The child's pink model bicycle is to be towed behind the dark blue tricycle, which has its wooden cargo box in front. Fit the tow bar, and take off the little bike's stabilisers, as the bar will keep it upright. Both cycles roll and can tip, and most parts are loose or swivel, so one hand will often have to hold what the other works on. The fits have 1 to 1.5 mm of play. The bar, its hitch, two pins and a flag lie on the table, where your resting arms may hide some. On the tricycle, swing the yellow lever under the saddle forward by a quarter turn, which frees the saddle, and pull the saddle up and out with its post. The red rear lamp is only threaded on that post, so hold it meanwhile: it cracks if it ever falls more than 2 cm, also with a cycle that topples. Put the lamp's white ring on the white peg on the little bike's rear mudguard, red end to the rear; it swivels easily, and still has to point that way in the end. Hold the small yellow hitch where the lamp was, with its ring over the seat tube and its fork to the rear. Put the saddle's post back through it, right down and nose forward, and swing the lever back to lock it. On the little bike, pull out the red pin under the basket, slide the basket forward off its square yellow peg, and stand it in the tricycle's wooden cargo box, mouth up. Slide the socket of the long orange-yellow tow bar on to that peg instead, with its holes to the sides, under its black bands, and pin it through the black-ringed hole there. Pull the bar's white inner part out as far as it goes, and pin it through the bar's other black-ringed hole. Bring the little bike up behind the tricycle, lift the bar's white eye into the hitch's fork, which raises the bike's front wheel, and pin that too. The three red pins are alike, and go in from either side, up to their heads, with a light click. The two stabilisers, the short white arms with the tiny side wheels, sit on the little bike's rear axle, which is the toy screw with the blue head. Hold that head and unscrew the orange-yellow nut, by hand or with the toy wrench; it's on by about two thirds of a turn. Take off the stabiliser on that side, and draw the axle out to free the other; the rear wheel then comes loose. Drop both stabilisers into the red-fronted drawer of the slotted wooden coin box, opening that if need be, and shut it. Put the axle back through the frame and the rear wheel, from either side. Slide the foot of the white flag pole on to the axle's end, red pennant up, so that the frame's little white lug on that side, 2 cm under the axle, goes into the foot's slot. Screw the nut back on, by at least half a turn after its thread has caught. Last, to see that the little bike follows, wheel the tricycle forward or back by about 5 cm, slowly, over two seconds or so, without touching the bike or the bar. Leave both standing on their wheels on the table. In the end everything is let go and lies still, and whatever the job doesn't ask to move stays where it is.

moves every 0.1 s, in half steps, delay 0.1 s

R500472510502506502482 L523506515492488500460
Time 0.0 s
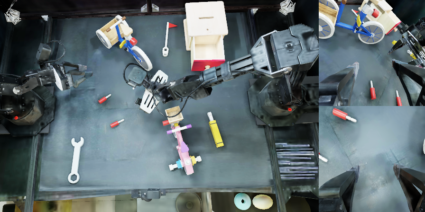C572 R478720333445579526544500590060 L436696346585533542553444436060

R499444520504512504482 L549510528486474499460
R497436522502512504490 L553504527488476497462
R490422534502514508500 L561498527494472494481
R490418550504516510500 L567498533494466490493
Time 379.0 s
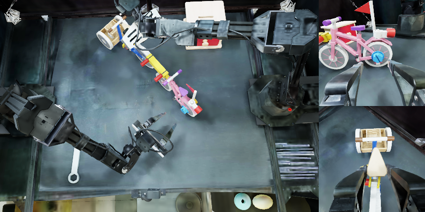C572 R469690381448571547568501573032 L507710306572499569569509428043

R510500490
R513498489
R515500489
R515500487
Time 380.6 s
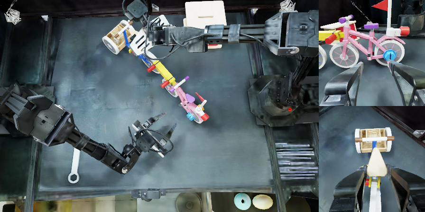C572 R476690375448571548568501573032 L507710306572499569569509428043

R515502489
R510498490
R508500494
R504500496
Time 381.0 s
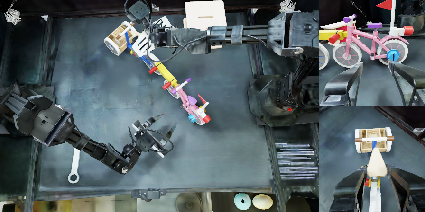C572 R477690374448571548568501573032 L507710306572499569569509428043

R504500498
R504500498
R504498498
R502500498502498500523
R502500498502498500523
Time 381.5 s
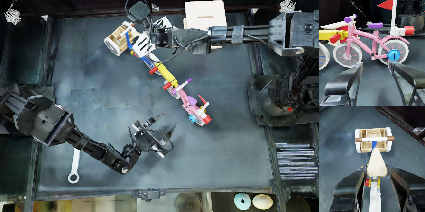C572 R478690373448571548568501573033 L507710306572499569569509428043

R502500500500500500520
R498496500
R498494500
R496496498
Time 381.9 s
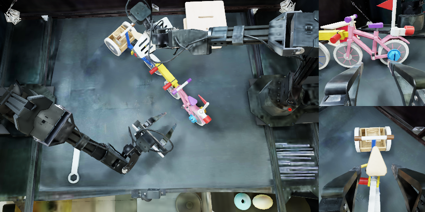C572 R478690373448571548568500573054 L507710306572499569569509428043

R496494500
R498496500
hold
R508484492
R517472483
R525464475
R529468471
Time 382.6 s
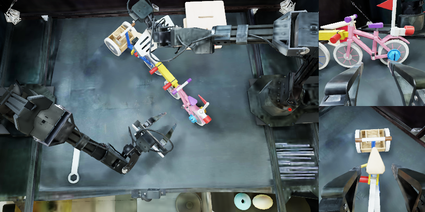C572 R479686372448570548569501573054 L507710306572499569569509428043

R531472471
R531474471
R523488481
R513502489
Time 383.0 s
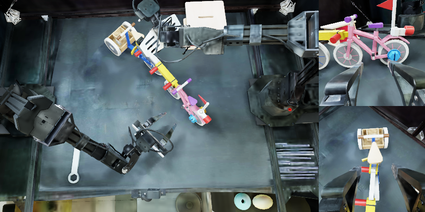C572 R484679368447570548568502573054 L507710306572499569569509428043

R506510494
R504514498
R504514498
R504512498
R504510498
